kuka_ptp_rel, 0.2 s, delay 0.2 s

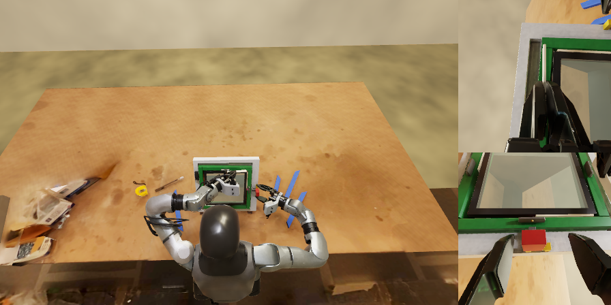R joints -11 -75 5 0 6 -48 24, 276 -147 169, 51 82 -25, 47 -3 88, 57. L joints -112 59 -71 -35 -49 50 2, 322 -38 259, 69 -65 -33, -47 -6 -88, 2. Camera -81 -14 1034, 55 0 -84, 0 -100 0

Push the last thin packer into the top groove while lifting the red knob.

R: PTP_REL {A1 -0.01, A2 -0.01, A3 -0.06, A4 0.02, A5 0.05, A6 -0.09, A7 0.01}
R: GRIP(56.4)
L: GRIP(0.0)
